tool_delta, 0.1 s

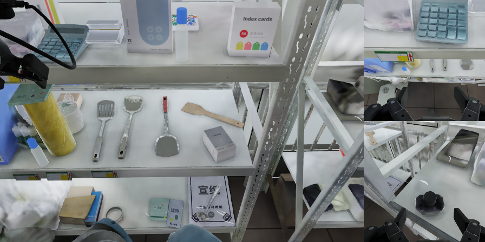R 755 686 577, -38 65 66, 87 0 50, 87. L -351 325 475, -4 87 49, 100 2 5, 87. Camera 1228, 0 67 74, 100 0 0

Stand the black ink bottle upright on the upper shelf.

R500505506505500496500 L500500500500500500501
